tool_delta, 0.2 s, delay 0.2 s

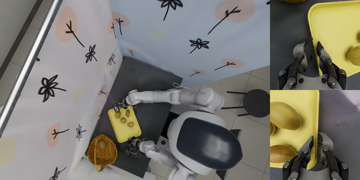R -117 1313 3, -51 82 -27, -39 6 92, 9. L -43 1310 -287, -64 76 9, -16 -25 96, 8. Camera 1371, 0 99 11, 100 0 0

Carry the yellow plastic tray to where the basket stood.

R443552451485502521491 L501571514484495520492
